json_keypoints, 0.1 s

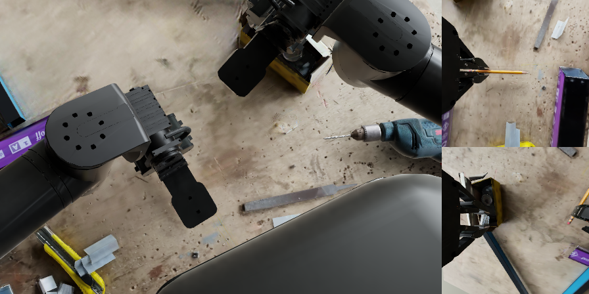R 440 -182 110, 31 3 -95, 87 41 29, 26. L 334 39 35, 0 0 -100, -12 99 0, 7. Camera 162 20 898, 17 -8 -98, -41 -91 0
{"right": {"points": [403.2, -185.9, 223.6, 420.2, -191.8, 102.7, 460.1, -173.1, 116.3]}, "left": {"points": [333.4, 38.7, 155.0, 332.1, 52.3, 35.1, 335.2, 25.8, 35.0]}}

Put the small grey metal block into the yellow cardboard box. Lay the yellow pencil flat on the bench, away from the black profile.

{"right": {"points": [403.7, -186.0, 224.2, 428.7, -187.8, 106.0, 452.9, -176.5, 114.3]}, "left": {"points": [333.4, 38.7, 155.1, 332.5, 49.0, 35.1, 334.9, 29.1, 35.0]}}
